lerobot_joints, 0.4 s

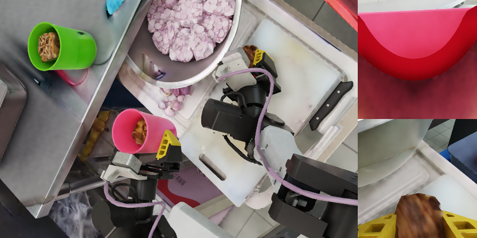R joints 46 122 67 12 42 30, 420 53 44, 86 -6 -51, -6 -100 2, 36. L joints 27 66 24 28 52 10, 331 252 197, 89 -43 -15, -43 -90 1, 77. Camera 212 -288 960, 14 52 -85, -31 -79 -53
{"right_j1.pos": 46.3, "right_j2.pos": 121.6, "right_j3.pos": 67.0, "right_j4.pos": 11.9, "right_j5.pos": 41.7, "right_j6.pos": 30.0, "right_grip.pos": 39, "left_j1.pos": 26.9, "left_j2.pos": 65.8, "left_j3.pos": 23.8, "left_j4.pos": 28.2, "left_j5.pos": 52.2, "left_j6.pos": 10.0, "left_grip.pos": 82}

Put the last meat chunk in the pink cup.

{"right_j1.pos": 47.9, "right_j2.pos": 100.2, "right_j3.pos": 57.6, "right_j4.pos": 7.0, "right_j5.pos": 24.2, "right_j6.pos": 14.1, "right_grip.pos": 0, "left_j1.pos": 26.9, "left_j2.pos": 65.8, "left_j3.pos": 23.8, "left_j4.pos": 28.2, "left_j5.pos": 52.2, "left_j6.pos": 10.0, "left_grip.pos": 39}
